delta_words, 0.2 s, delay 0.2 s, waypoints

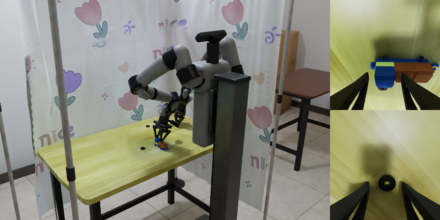R 83 832 2043, -22 98 3, 9 -1 100, 50. L -32 808 1744, -22 96 -14, 56 1 -83, 51. Camera 848, 0 34 94, 100 0 0

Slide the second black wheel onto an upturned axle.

R left 3 down 2 away 1 tipaway 0 L left 1 away 1 tipaway 0 close 1
